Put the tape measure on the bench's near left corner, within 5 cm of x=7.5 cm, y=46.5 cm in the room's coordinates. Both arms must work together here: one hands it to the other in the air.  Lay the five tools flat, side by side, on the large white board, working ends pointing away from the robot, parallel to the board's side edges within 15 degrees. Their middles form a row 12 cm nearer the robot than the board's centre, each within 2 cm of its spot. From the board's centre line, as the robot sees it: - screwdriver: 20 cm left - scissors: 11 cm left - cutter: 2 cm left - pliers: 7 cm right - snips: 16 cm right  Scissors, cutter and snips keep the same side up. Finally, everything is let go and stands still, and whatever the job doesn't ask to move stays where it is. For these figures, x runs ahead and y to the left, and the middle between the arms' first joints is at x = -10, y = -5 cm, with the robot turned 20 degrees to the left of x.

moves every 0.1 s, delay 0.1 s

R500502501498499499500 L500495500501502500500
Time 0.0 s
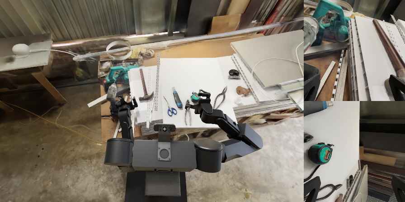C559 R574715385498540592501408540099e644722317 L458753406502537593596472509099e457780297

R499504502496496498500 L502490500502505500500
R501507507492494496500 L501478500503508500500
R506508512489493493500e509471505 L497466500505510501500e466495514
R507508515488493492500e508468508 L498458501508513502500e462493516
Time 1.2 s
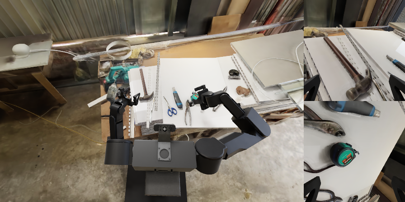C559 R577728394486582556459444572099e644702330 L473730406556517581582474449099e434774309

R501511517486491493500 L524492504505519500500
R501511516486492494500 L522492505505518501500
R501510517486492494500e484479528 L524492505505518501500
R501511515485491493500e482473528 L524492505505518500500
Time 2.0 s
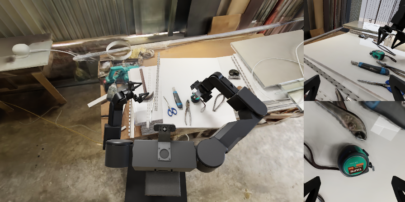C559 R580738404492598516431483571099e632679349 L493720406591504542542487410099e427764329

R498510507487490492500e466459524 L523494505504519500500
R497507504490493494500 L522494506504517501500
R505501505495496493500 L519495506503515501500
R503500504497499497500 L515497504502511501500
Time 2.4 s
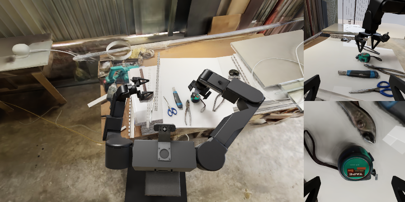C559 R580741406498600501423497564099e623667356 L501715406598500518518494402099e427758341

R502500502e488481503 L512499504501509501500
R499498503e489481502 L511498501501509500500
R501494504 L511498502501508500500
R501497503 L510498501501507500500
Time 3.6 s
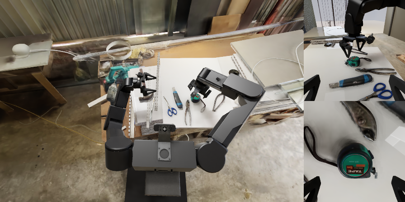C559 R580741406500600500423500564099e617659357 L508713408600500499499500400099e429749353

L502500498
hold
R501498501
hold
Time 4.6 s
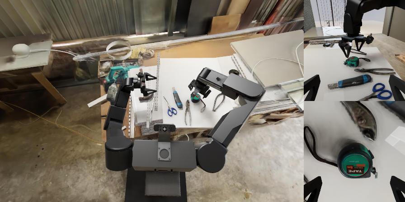C559 R580741407500600500423500564090e617658357 L509713407600500498498500400099e430749353

R499516498
R499523496
R500529494
R500525495
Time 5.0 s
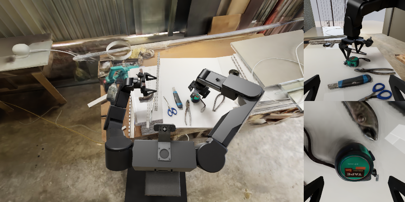C559 R580746407501600502423500564090e617660358 L509713407600500498498500400099e430749353

R501516497
R500514497
R500514497
R500516496
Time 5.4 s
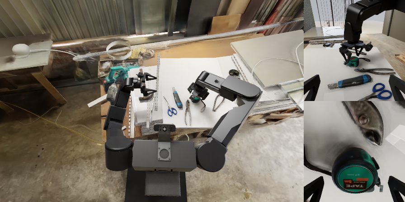C559 R580750407501600502423500563090e617663359 L509713407600500498498500400099e430749353

R500515497
R501514497
R501513497
R500513496
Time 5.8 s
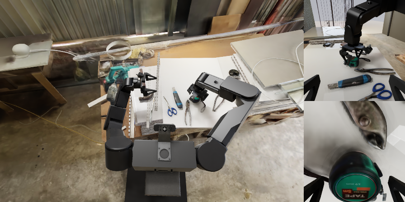C559 R580754407501600501423500564090e617665360 L509713407600500498498500400099e430749353

R500510497
R500508497
R500506497
R500506497
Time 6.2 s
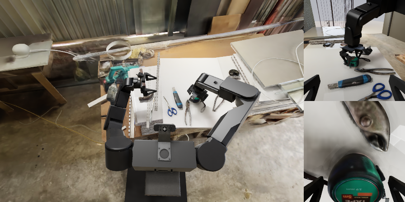C559 R580755407501600501423500564090e617666360 L509713407600500498498500400099e430749353

R500506497
R500506497
R500505497
R500503498
hold
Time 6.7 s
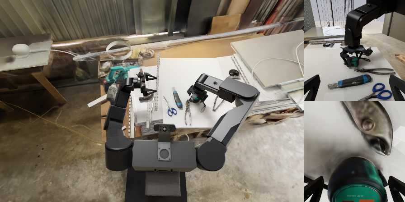C559 R580756406501600500423501564090e618667360 L509713407600500498498500400099e430749353

hold
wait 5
R500500500500500501460
R500500500500500500460
R500500500500500500460
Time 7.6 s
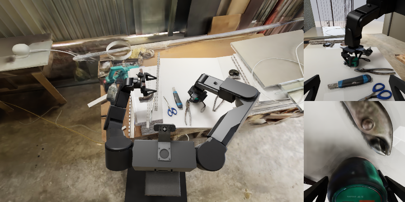C559 R580756406500600500423500564071e618667360 L509713407600500498498500400099e430749353

R499500500500499500460
R499500500500500500460
R499500500500500500460
R499495500
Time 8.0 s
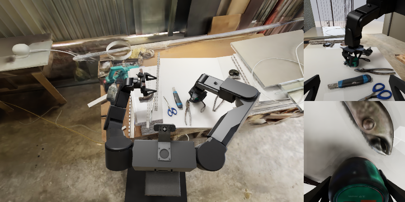C559 R581756406500600500423500564066e618667360 L509713407600500498498500400099e430749353

R499491500
R498479501501499501490
R498469502502499502490
R493460505505497506490
R490459506507496510490
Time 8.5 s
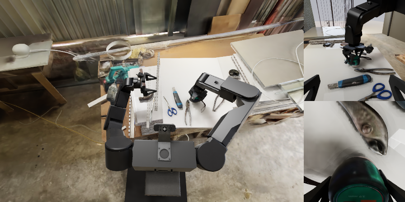C559 R579750405496600499423498563066e619665358 L509713407600500498498500400099e430749353

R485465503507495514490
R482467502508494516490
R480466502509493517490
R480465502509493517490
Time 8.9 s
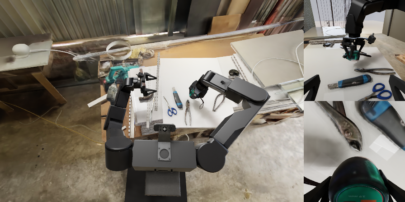C559 R573741406477597505421479558066e624662352 L509713407600500498498500400099e430749353

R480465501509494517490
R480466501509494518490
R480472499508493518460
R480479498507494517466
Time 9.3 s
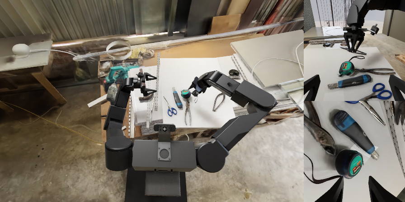C559 R564728408450586514427450546016e631663345 L509713407600500498498500400099e430749353

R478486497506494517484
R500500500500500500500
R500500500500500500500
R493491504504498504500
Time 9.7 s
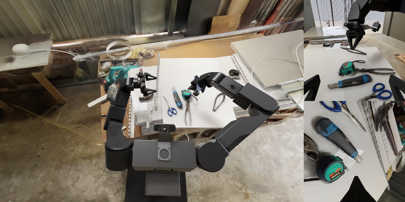C559 R561727408441579516431441541000e634665343 L509713407600500498498500400099e430749353

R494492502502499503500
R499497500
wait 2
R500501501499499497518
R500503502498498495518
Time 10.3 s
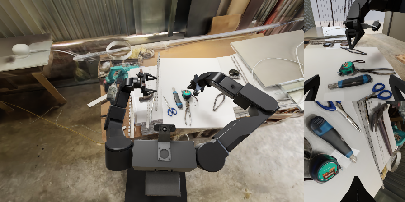C559 R560725408439578516432439540003e633664344 L509713407600500498498500400099e430749353

R500506506497496490534
R502508509495495485521
R501507512495495483530
R502507514495495483520
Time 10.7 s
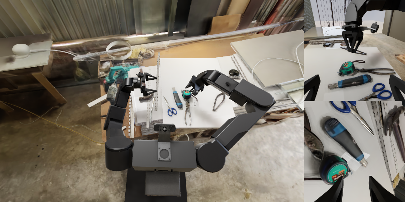C559 R561730409453588504420455539044e626661350 L509713407600500498498500400099e430749353

R504509514494495482529
R505509514494495482520
R504508513495495482529
R504506513496496484520
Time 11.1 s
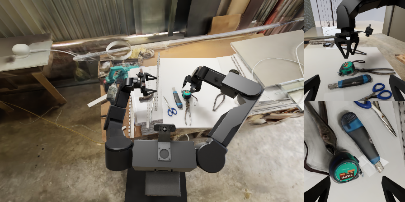C559 R562736411476596490408480535080e613656359 L509713407600500498498500400099e430749353

R502503511497497488511e478501514
R503501511499498491510e485505510
R498504507498499494510
R501510504496498491506
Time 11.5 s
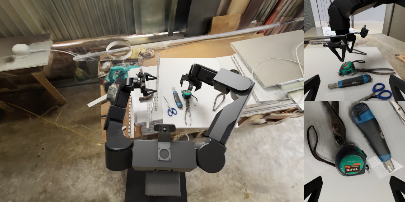C559 R564736414489598485405495532098e604655364 L509713407600500498498500400099e430749353

R499509505496497492500
R501507506497498493500e487509509
R503507506498499493500e491511508
R498507502
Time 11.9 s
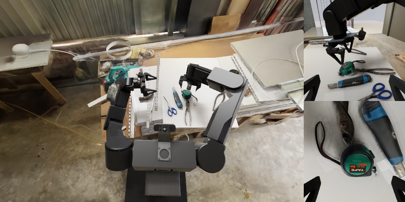C559 R566739415501598480405507529099e599656368 L509713407600500498498500400099e430749353

R496502502
R498499503
R499499503
R499499503
R499499503
R499499502
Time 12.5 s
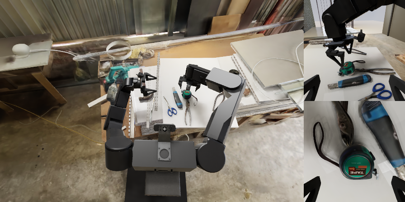C559 R565740415501598479404507529099e598658369 L509713407600500498498500400099e430749353

hold
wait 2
R500501500501500500491
R500503500501500499491
R499510498500500499494
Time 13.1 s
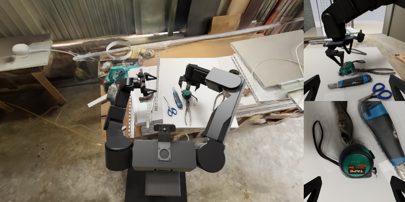C559 R565740416502598480405508529090e598658369 L509713407600500498498500400099e430749353

R499516496
R498524492e507521505
R499524491e509523504
R498522490
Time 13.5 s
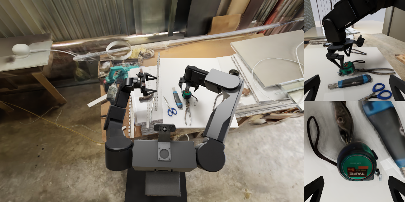C559 R564746416504598481405509529090e598662370 L509713407600500498498500400099e430749353

R502514492
R502511493
R502511493
R502513491
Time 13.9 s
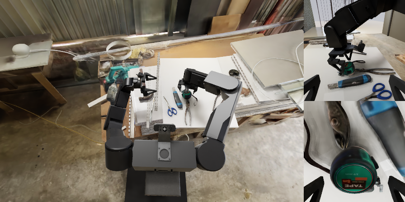C559 R564750415504598481405509529090e599666371 L509713407600500498498500400099e430749353

R503512491
R502511492
R501508493e509511499
R501508492e509512499
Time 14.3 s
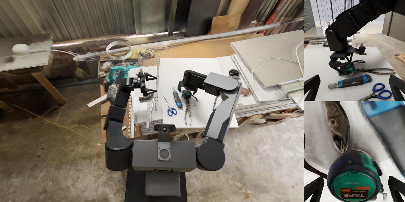C559 R565753415504598481405510529090e599668371 L509713407600500498498500400099e430749353

R501509491
R502507492
R502504494
R501503494
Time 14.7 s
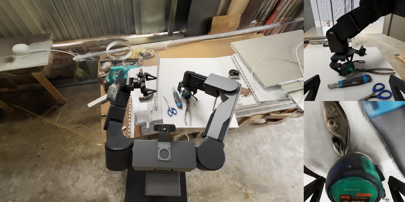C559 R565754414504598481405509529090e601671371 L509713407600500498498500400099e430749353

R502503494
R502503494
R502503494
R501503495
R500502497
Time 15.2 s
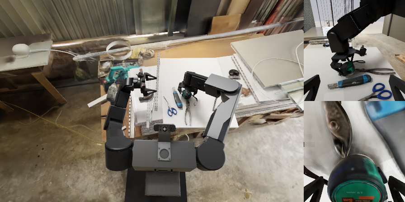C559 R565755413503598480405509529090e601671371 L509713407600500498498500400099e430749353

hold
hold
hold
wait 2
R500500500500500500460
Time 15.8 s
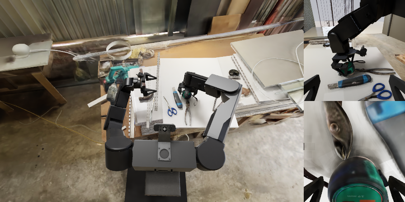C559 R565755413503598480405509529090e602671371 L509713407600500498498500400099e430749353

R500500500500500500460
R500500500500500500460
R500500500500500500460
R500500500500500500460
